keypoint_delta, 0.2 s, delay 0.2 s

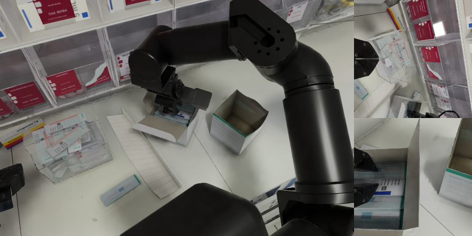R 8 688 576, 16 90 42, -33 45 -83, 20. L -294 460 218, -1 61 80, 100 0 1, 0. Camera 796, 1 79 61, 100 -1 0

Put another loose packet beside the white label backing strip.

R500505499501497505498501497 L500500500
